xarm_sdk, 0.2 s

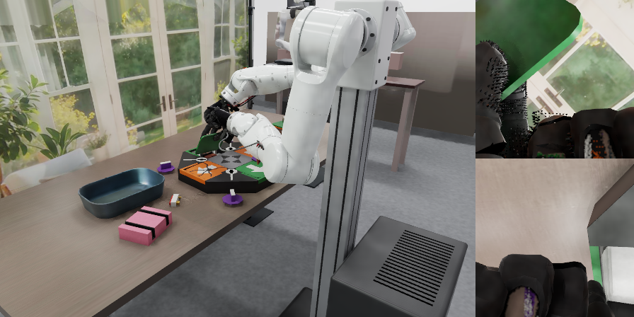R 596 -129 77, -22 -7 -97, -76 -62 22, 86, tips -54 -97 195, -37 -212 200, 0 -131 118, 8 -123 102, 20 -127 101. L 511 -15 119, 47 -6 -88, 87 -15 47, 4, tips -16 154 184, -7 152 174, -19 132 96, -3 134 89, 8 132 78. Camera -325 938 550, 56 -73 -38, -79 -61 0
right.set_servo_cartesian([595.5, -128.6, 77.4, 167.4, 4.5, -51.8])
right.set_gripper_position(835)
right.move_thumb(-54.1, -97.0, 194.8)
right.move_index(-36.6, -212.2, 200.1)
right.move_middle(0.3, -131.3, 118.4)
right.move_ring(8.3, -123.1, 102.3)
right.move_little(20.2, -126.9, 100.9)
left.set_servo_cartesian([510.9, -15.0, 119.1, 152.0, -0.9, 80.8])
left.set_gripper_position(41)
left.move_thumb(-16.4, 154.2, 184.0)
left.move_index(-6.6, 152.2, 174.4)
left.move_middle(-18.5, 132.3, 96.2)
left.move_ring(-3.4, 133.8, 88.8)
left.move_little(8.5, 132.0, 77.6)

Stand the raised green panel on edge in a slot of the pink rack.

right.set_servo_cartesian([598.6, -130.0, 80.5, 167.8, 4.4, -52.0])
right.set_gripper_position(847)
right.move_thumb(-53.8, -97.1, 194.9)
right.move_index(-36.1, -211.8, 200.2)
right.move_ring(8.4, -123.1, 102.4)
left.set_servo_cartesian([504.5, 14.9, 139.5, 152.8, -2.2, 77.7])
left.set_gripper_position(0)
left.move_thumb(-16.5, 154.2, 184.0)
left.move_index(-6.6, 152.1, 174.3)
